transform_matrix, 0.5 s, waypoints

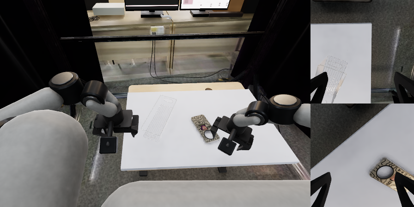R 372 -218 139, 0 0 -100, 59 81 0, 89. L 354 177 218, 2 -2 -100, -2 100 -2, 89. Base. Camera 64 59 665, 70 0 -72, 0 -100 0
right matrix: -0.806 0.592 -0.001 0.372 0.591 0.806 0.003 -0.218 0.003 0.002 -1.000 0.139; gripper: 0.089
left matrix: -1.000 -0.015 0.021 0.354 -0.016 1.000 -0.021 0.177 -0.020 -0.021 -1.000 0.218; gripper: 0.089
base: 0.000 0.000 0.000

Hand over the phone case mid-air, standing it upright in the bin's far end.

right matrix: -0.805 0.593 0.000 0.373 0.593 0.805 0.004 -0.218 0.002 0.003 -1.000 0.139
left matrix: -1.000 -0.016 0.020 0.354 -0.016 1.000 -0.020 0.177 -0.020 -0.020 -1.000 0.218
base: 0.023 0.007 0.000
